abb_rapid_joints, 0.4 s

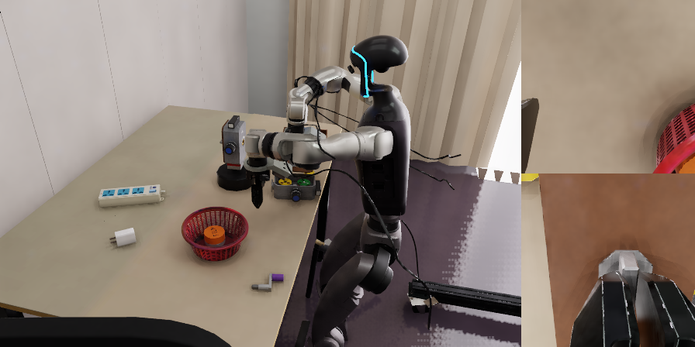R joints -104 -40 95 6 -3 -42 69, 253 -27 93, 2 0 -100, -24 97 -1, 7. L joints -94 69 -90 20 0 -56 -71, 277 204 97, -1 -1 -100, -30 96 0, 81. Camera -97 1120 756, 32 -80 -51, -93 -37 0
T_ROB_R: MoveAbsJ [-103.6,-40.5,94.5,5.8,-2.8,-41.8,68.8], vmax, fine, tool0;
T_ROB_R: g_MoveTo 7.0;
T_ROB_L: MoveAbsJ [-94.1,68.9,-89.7,19.6,0.4,-55.8,-71.0], vmax, fine, tool0;
T_ROB_L: g_MoveTo 81.4;

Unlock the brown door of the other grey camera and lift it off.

T_ROB_R: MoveAbsJ [-100.5,-46.4,96.0,15.7,-3.9,-51.5,66.6], vmax, fine, tool0;
T_ROB_R: g_MoveTo 0.0;
T_ROB_L: g_MoveTo 81.8;
